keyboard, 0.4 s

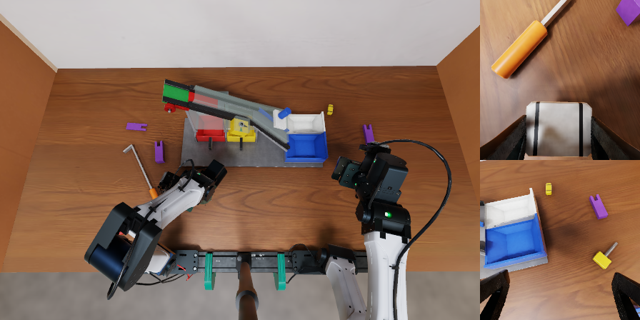R 321 678 216, 17 71 68, 96 3 -28, 88. L -210 843 171, -54 82 19, 38 4 92, 52. Camera 891, -1 95 32, 100 1 0

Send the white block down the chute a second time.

R> d20 f30 w4 k5 e8 j3 x5 L> d14 r38 w30 k2 e8 x41
